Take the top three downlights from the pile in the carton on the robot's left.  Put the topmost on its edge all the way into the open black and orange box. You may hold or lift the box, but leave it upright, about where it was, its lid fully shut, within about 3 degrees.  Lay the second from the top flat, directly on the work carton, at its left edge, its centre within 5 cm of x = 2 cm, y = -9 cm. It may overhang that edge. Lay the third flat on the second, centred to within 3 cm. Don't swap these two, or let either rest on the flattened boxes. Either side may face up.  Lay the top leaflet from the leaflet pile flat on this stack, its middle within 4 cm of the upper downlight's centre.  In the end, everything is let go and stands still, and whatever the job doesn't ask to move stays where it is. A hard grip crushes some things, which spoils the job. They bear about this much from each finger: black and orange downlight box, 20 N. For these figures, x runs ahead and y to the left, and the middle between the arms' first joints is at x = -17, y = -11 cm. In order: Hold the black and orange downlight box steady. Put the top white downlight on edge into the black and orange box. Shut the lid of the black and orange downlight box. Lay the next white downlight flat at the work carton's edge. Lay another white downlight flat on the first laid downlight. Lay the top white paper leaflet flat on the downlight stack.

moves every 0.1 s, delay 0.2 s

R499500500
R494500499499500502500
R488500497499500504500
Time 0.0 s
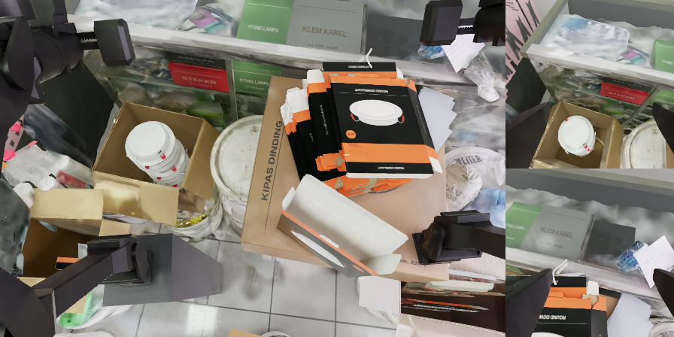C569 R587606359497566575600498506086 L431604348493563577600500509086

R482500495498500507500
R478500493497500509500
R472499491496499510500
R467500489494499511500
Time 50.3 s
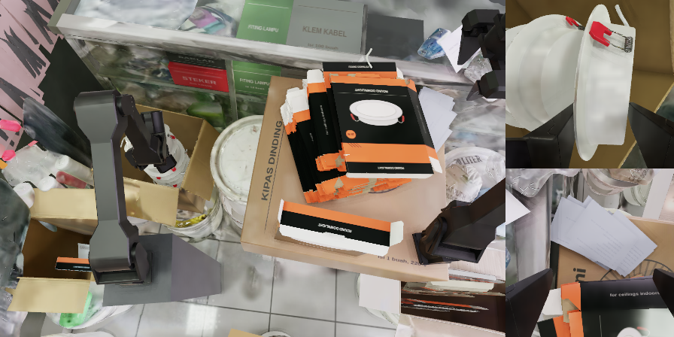C569 R608638349500600497496497400086 L412731363458576550457435563037

L500503496
L500502497
hold
hold
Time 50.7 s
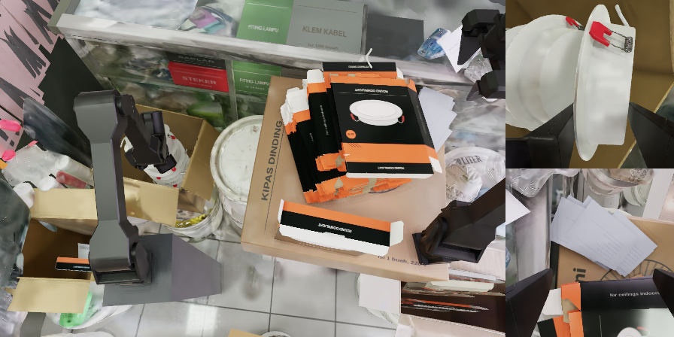C569 R608638349500600497496497400086 L413731363458576550457435563037

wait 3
L498497502500500500487
L496493504
L493487508502500501490
L492484509
L496471507502500502487
L499460503501500501489
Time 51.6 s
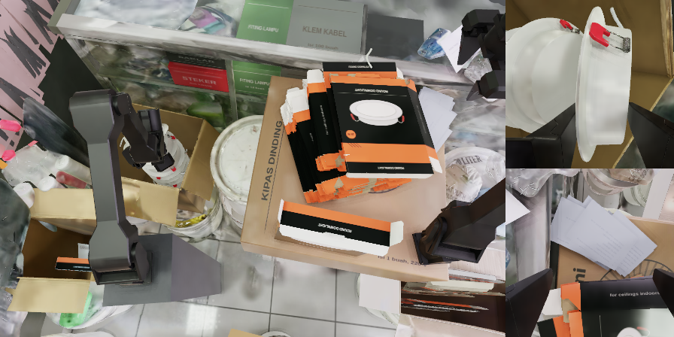C569 R608638349500600497496497400086 L411729364458576550458435563034

L503452500502502501490
L502450500503503501491
L505448496504507500491
L507445494504511500490
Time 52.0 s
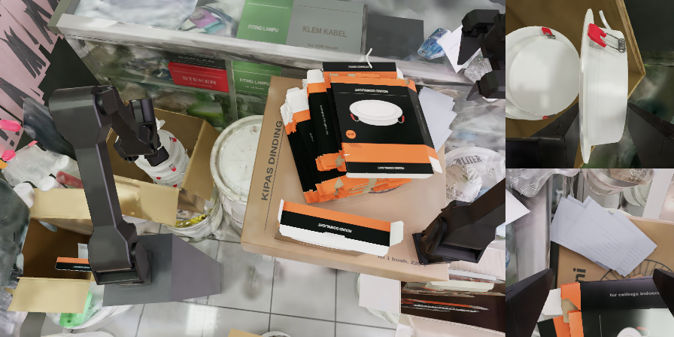C569 R608638349500600497496497400086 L411712363458575551459434564031

L508443493505514500490
L509443492506515501490
L509443491507515501490
L509443491507515501490
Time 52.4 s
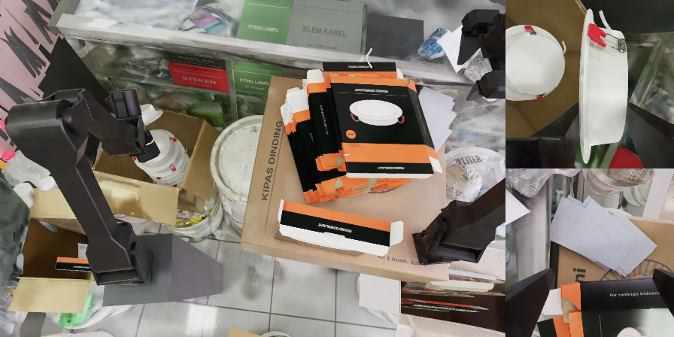C569 R608638349500600497496497400086 L414691359469573561470432567031

L509443491506515500490
L509444491506516500490
L506465495504510500490
L502486500502503501490
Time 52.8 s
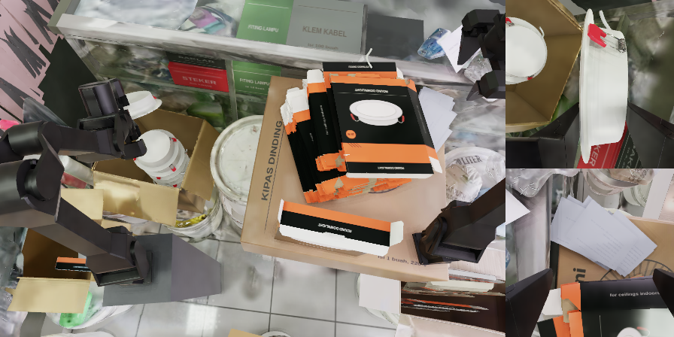C569 R608638349500600497496497400086 L418670355483568571484427566031

L499496502
L499495503
L499496502
L499496503
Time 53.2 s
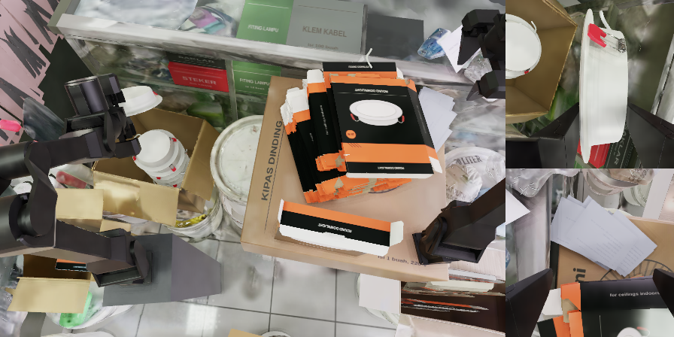C569 R608638349500600497496497400086 L419667354485568572487426566031

L499497502
L499497501
hold
hold
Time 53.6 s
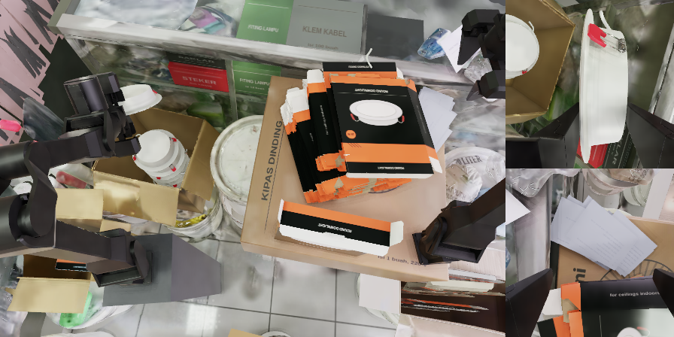C569 R608638349500600497496497400086 L419666355485567573487426565031

L506499500500502500490
L520494499501507500490
L542487496502515500490
L561483490502522499490
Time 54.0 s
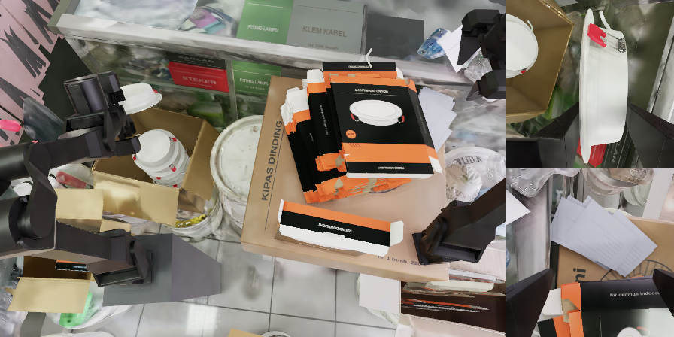C569 R608638349500600497496497400086 L422665355487566574489425565031

L575481481502527499490
L582478471503531499490
L585478459503534499490
L581481448503535499490
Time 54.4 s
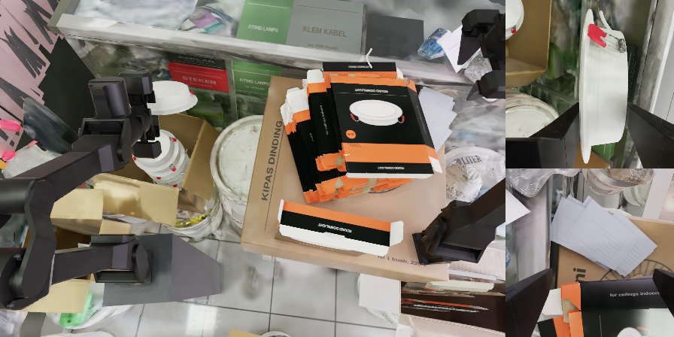C569 R608638349500600497496497400086 L450657348515563576511423562031

L574483440504535498490
L564487435504535498490
L552489435503533498490
L539492438503529498490
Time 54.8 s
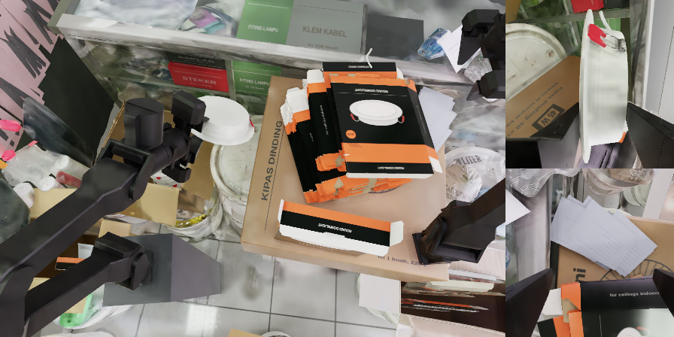C569 R608638349500600497496497400086 L480649325552558562536419546031

L527495447502524498490
L518497459502518499490
L509499475501511499490
L504499490500504499490
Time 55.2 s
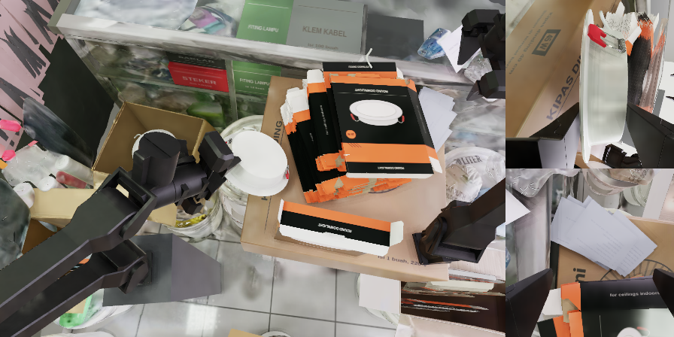C569 R608638349500600497496497400086 L492647303572555542547417529031

hold
hold
hold
hold
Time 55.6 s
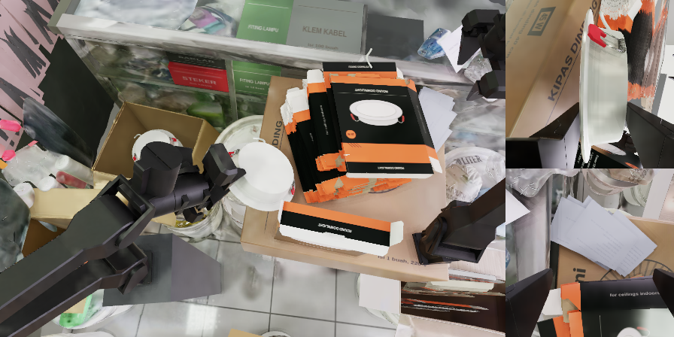C569 R608638349500600497496497400086 L493647301574555540548416527031

hold
L501504502
L503510504
L504513505
L505513505
L503513503
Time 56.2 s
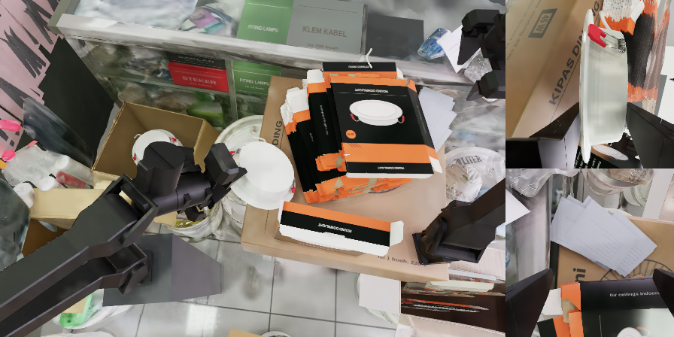C569 R608638349500600497496497400086 L494650302573555540548416527031

L502513502
L499514499500500502514
L496514497499500503500
L496512497498500503496
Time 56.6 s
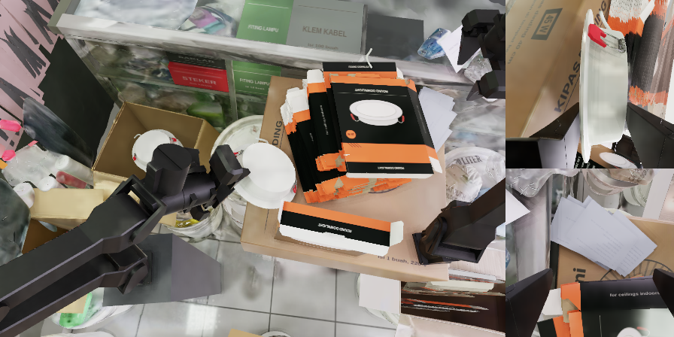C569 R608638349500600497496497400086 L495654303574554540547416526034

L496513498498500503491
L497514498498500503500
L496513497498500503500
L498512498498501504504
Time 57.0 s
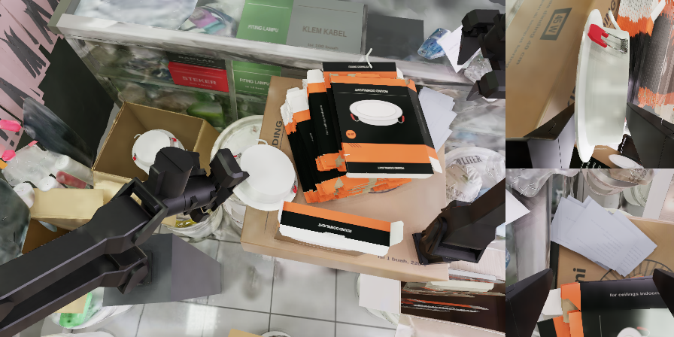C569 R608638349500600497496497400086 L494659302571558539551419529041

L498513499497500505500
L498515498497500506508
L499514499497500505505
L499514499497500506512
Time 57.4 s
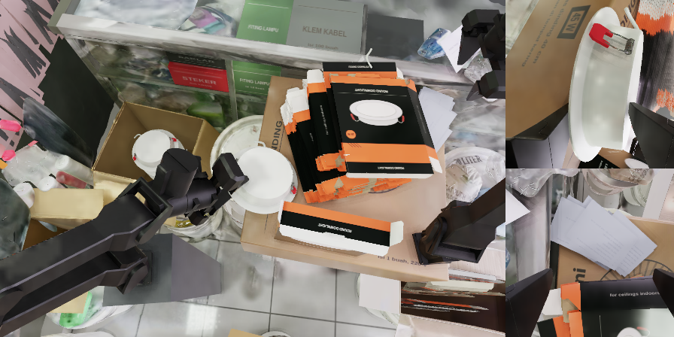C569 R608638349500600497496497400086 L493663302568563537555423531048

L499512500497500506509
L502506501497500506530
L504501502497500505523
L503504501497500504512
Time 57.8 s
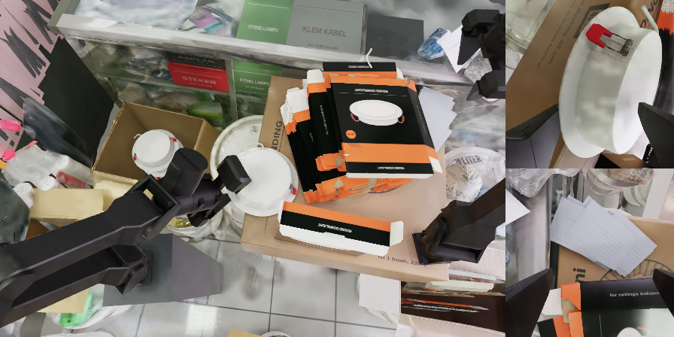C569 R608638349500600497496497400086 L493668302563570534561429534073

L499510499497500504500
L493508495497500505500
L489503492497500506500
L487499491497500506500
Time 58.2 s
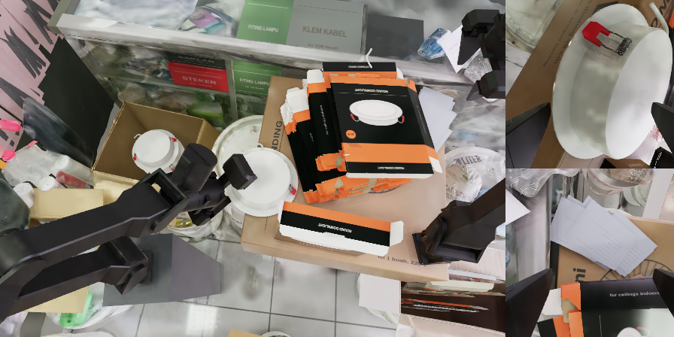C569 R608638349500600497496497400086 L493670301559575531565433537085

L490499493498500504500
L494489496498500505500
L496479497497500506500
L494463499498495503500
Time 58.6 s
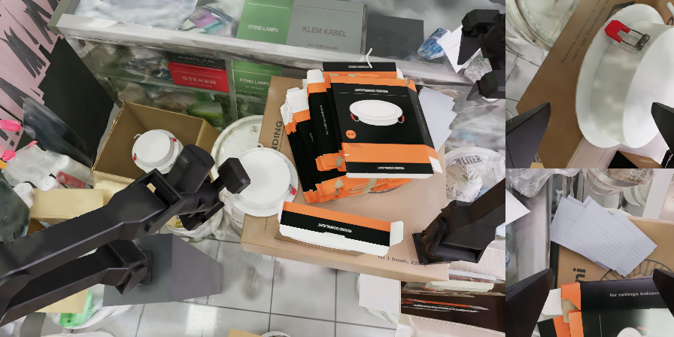C569 R608638349500600497496497400086 L490668299554579529569439538085

L491454501500490500500
L490448502501488498500
L490448502501488498500
L494469501501493499500
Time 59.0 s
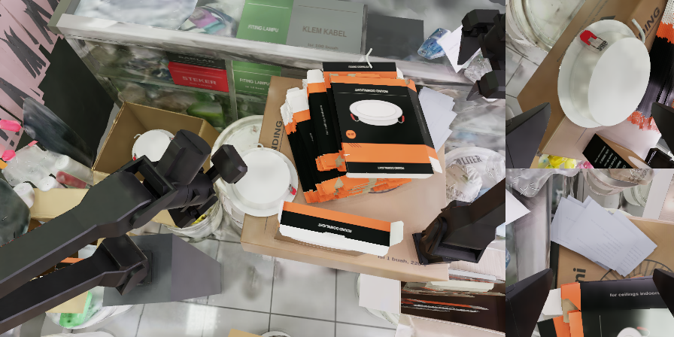C569 R608638349500600497496497400086 L486650299549581534566441547085

L497491500
L499502499
hold
hold
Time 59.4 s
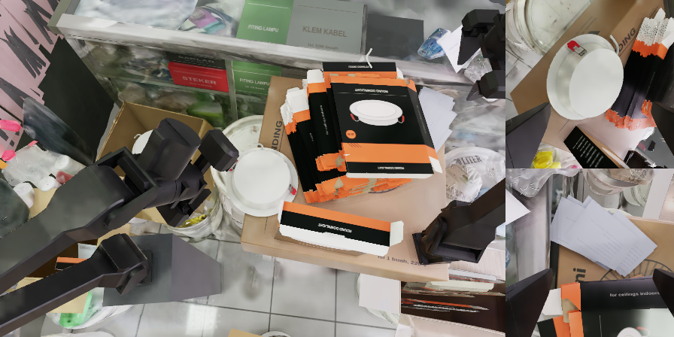C569 R608638349500600497496497400086 L485642300547580538562440550085

hold
L500502501
L501502506499498500500
L501502512499495501500
L502503519499493501500
L503505524498491501500
L502508530498489501500
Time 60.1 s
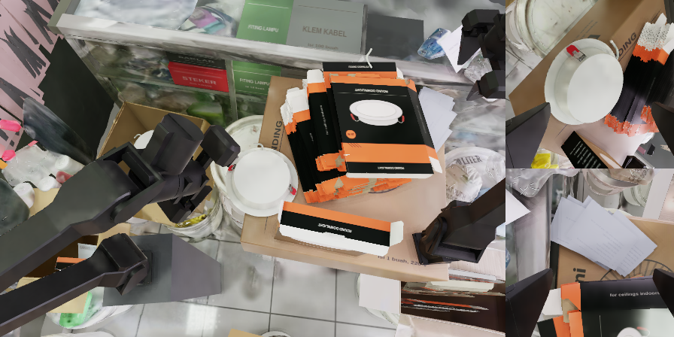C569 R608638349500600497496497400086 L485643303545581538561441553085

L500511536498487501500
L497515541497486502500
L496518546497484502500
L492523549497483502500
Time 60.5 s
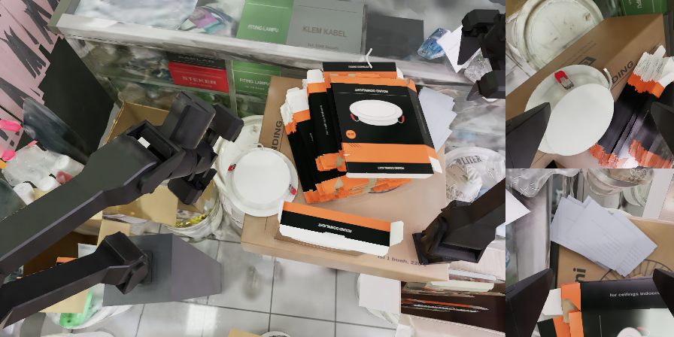C569 R608638349500600497496497400086 L486648318536583543551444566085

L488528550497482501500
L481533551497481502500
L477539551497480502500
L471544550497479502500
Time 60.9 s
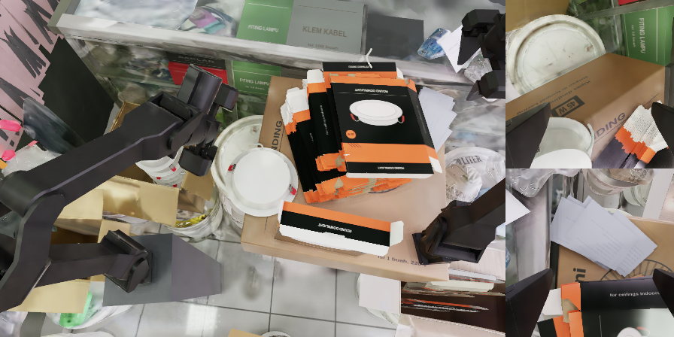C569 R608638349500600497496497400086 L481659338522586546534449579085

L466549547497480501500
L461553543497480501500
L457557536496480501500
L454559530496479502500
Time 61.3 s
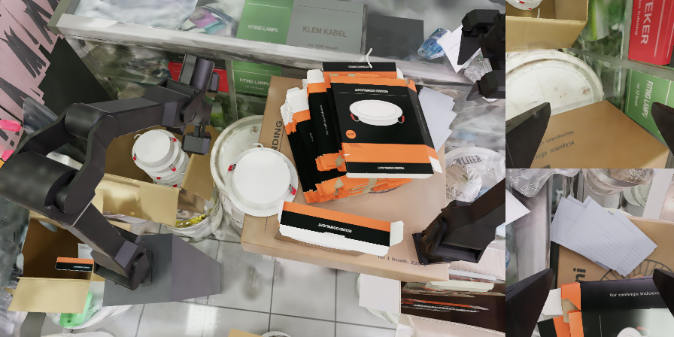C569 R608638349500600497496497400086 L467679356507589546511454588085

L452561522497480502500
L451561515498480501500
L452561508497482501500
L453559502497483501500
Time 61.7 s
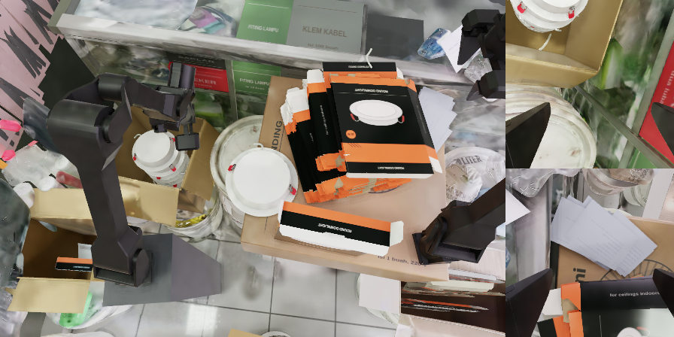C569 R608638349500600497496497400086 L448704366492591541487458590085

L455556495498484501500
L460552491498485501500
L465547487498486501500
L470540486498488501500
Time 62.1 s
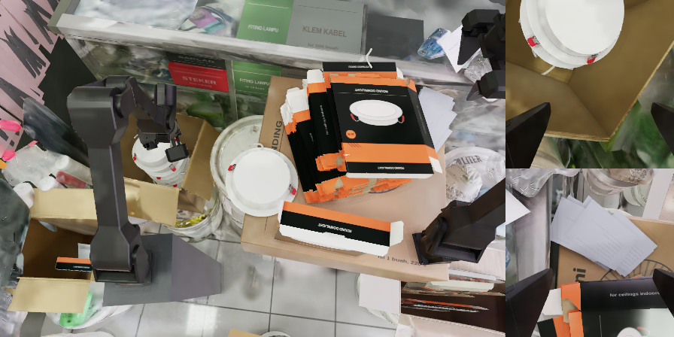C569 R608638349500600497496497400086 L430726364482592535467461586085

L475535486499490500500
L480528488499492500500
L486520490499494500500
L492510496500497501500
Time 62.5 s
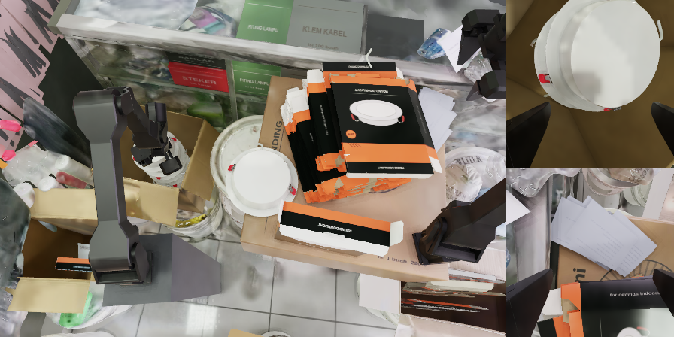C569 R608638349500600497496497400086 L420741358477593530455463581085

L498504498
hold
hold
hold
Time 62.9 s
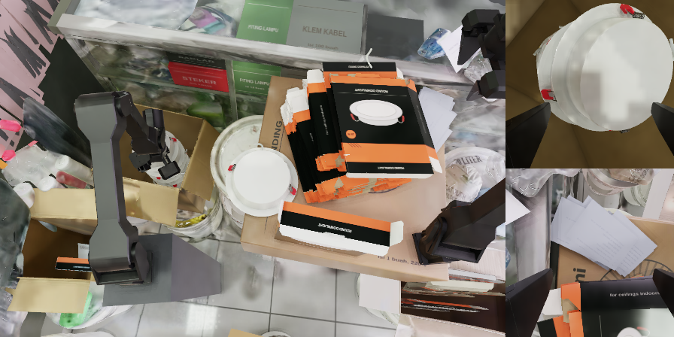C569 R608638349500600497496497400086 L418743357475592529453462580085

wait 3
L499507500501498499500
L497512502502496499500
L497510501501497499500
L498509502501497499500
L497511503502497500500
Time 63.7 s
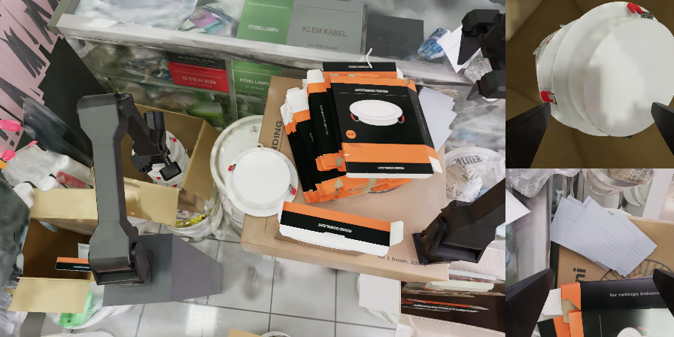C569 R608638349500600497496497400086 L417747357475592529450462578085

L498510502
L499510501
L500512501
L498510503504499503500
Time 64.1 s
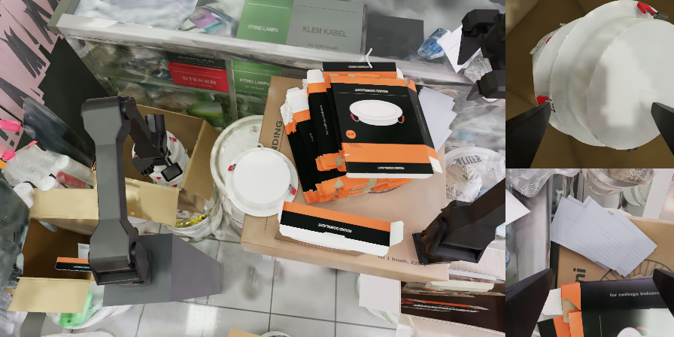C569 R608638349500600497496497400086 L417751358474592530448461576085

L497507504508499506500
L497504504510500508500
L496504504510500508500
L495504506510500508500
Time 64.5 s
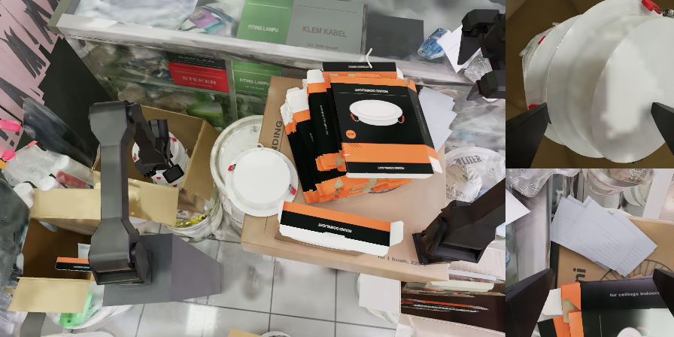C569 R608638349500600497496497400086 L416754359468587538450451571085

L493505508509500508500
L495503505505500505500
L498501502
L501501499500500500484
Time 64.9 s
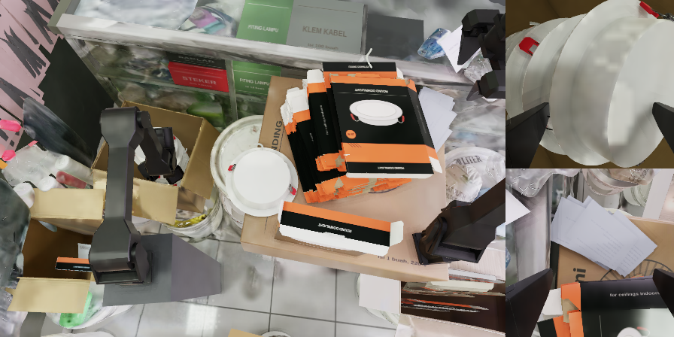C569 R608638349500600497496497400086 L414756361460578547456438565086

L502503498500500500484
L502501498500500499489
L501501496
L501499494497500498495
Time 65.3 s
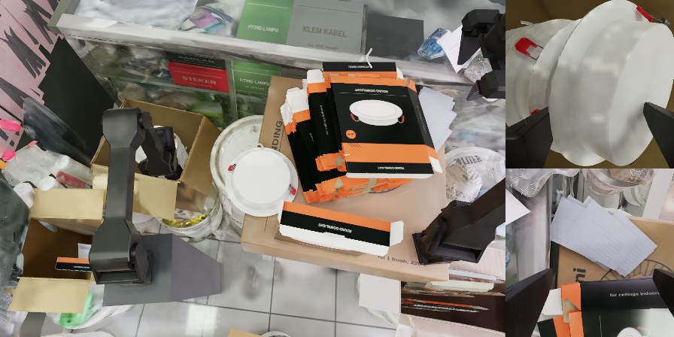C569 R608638349500600497496497400086 L414754363458576549457436563069

L501495496496500497495
L501492497496501497488
L500490498496501497489
L500488498497500498484
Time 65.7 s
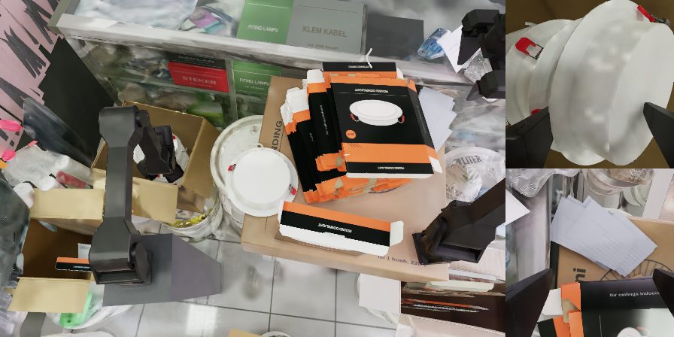C569 R608638349500600497496497400086 L414753362461580546454440566066

L500488498498500499490
L501487498499500500483
L500486499500501501488
L499487499501501501485
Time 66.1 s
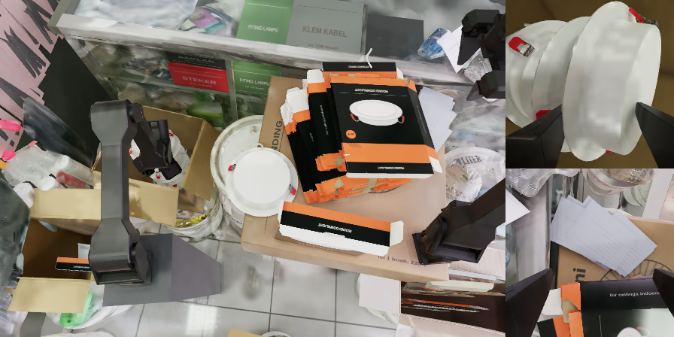C569 R608638349500600497496497400086 L413747362462581545454441566050

L499488499502500501488
L498490501502500502486
L497491502502500503489
L498496501501500501490
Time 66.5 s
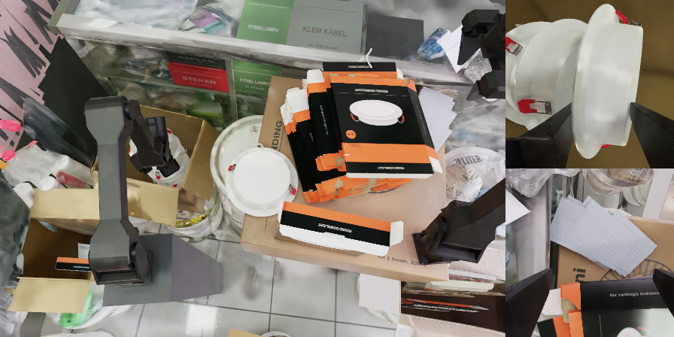C569 R608638349500600497496497400086 L413742363461579547455439565040

L499499499500500500491
L500501498499501500492
L500501498499500500492
L501502498
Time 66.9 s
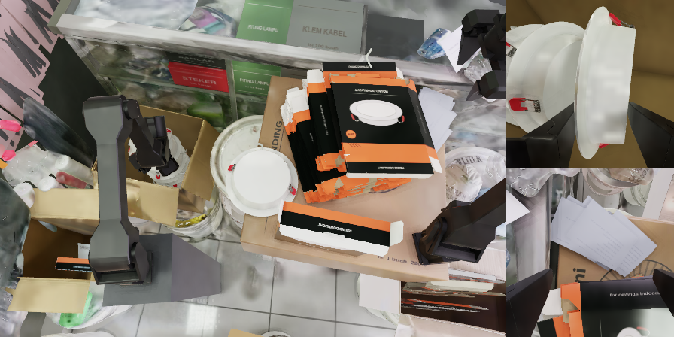C569 R608638349500600497496497400086 L412740363459578548456437564038

hold
hold
hold
hold
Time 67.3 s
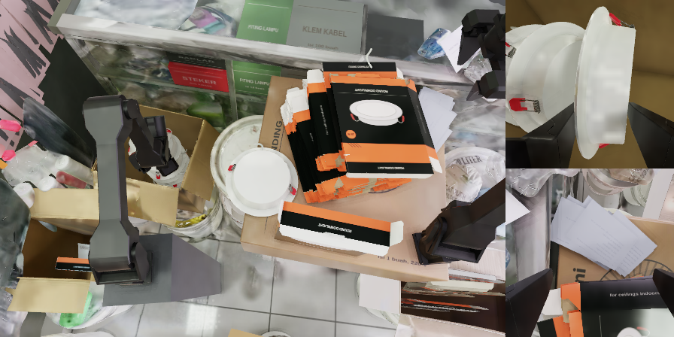C569 R608638349500600497496497400086 L412740363459578548456437564038

L498497501500500500487
L496493503501500501490
L495487507502500502490
L493484508502500502486
L497472505502500501487
L500461500502500501489
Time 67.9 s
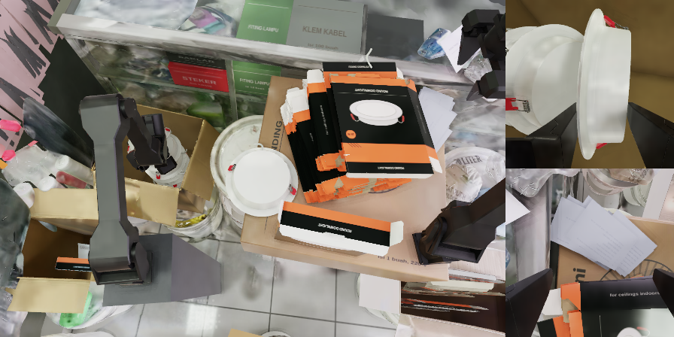C569 R608638349500600497496497400086 L411737364458577548457436564034

L504455497502502500490
L504454497502502500491
L505449497503505501491
L506447495504508501490
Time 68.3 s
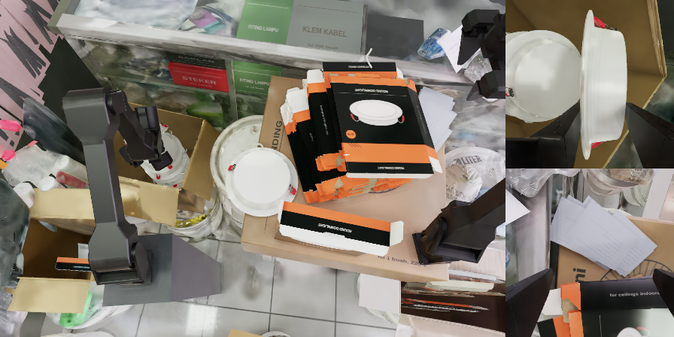C569 R608638349500600497496497400086 L412721363459577550458436564031

L506446494505511501490
L506445495505512500490
L507446494505512500490
L507446493505513501490
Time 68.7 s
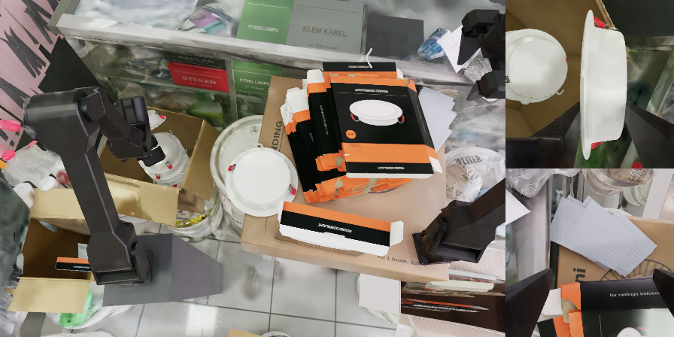C569 R608638349500600497496497400086 L414701360466574558467433567031

L507446493506513501490
L507445493506513501490
L507445492505512501490
L507445493505512501490
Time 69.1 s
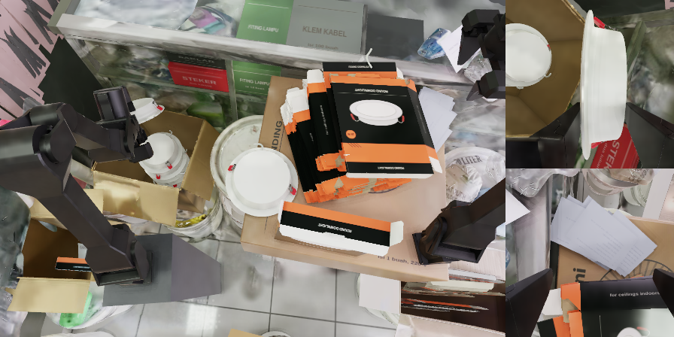C569 R608638349500600497496497400086 L417680357478570568479428567031

L504467496504507500490
L500487500502502500490
L500496502
L499496502
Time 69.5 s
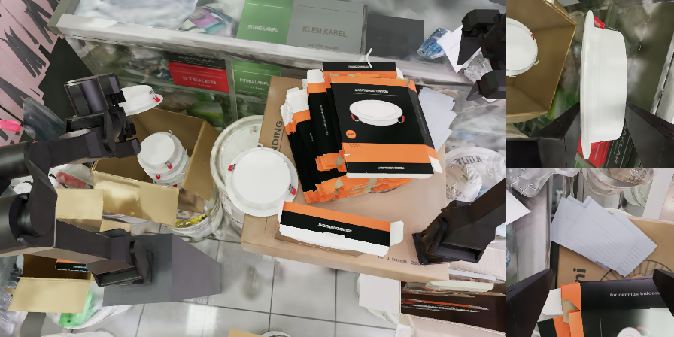C569 R608638349500600497496497400086 L419667354486567572486426566031

L499497502
L499495502
L499497501
L500498501
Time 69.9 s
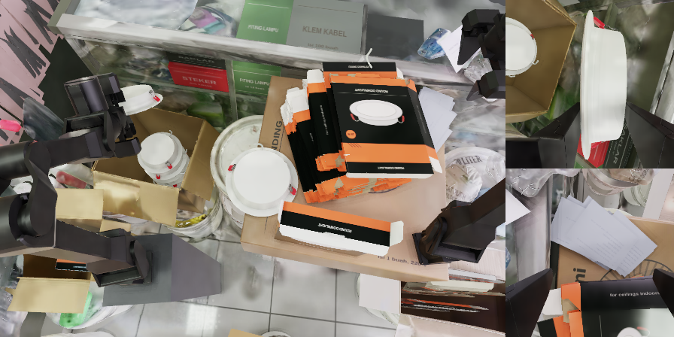C569 R608638349500600497496497400086 L419666355485567573487426566031

hold
hold
L507498500500503500490
L526490499501510500490
L553481496502519500490
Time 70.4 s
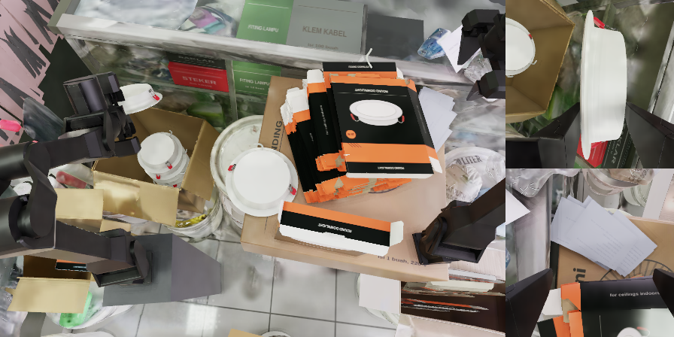C569 R608638349500600497496497400086 L419666355486567573487425565031

L576474488503527500490
L590469475503533499490
L596467459503538498490
L594469444504541498490
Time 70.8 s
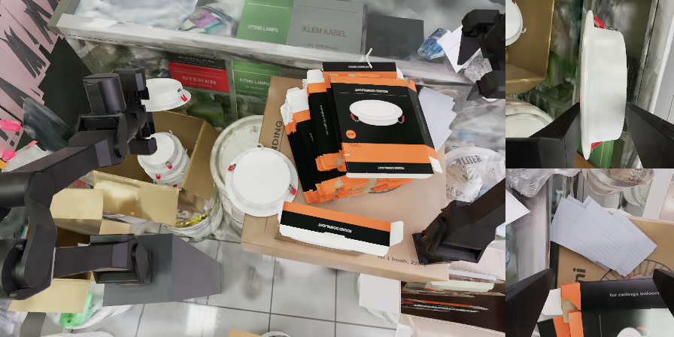C569 R608638349500600497496497400086 L447656350512564576509423563031

L586473431504541498490
L571476424504539498490
L555480424504536498490
L538487431503531498490
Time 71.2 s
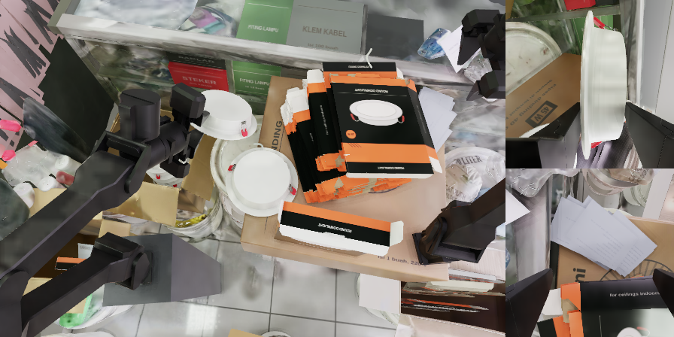C569 R608638349500600497496497400086 L481644324554558561537419545031

L523491446502524498490
L512495467501514499490
L504498487500506500490
L501499498
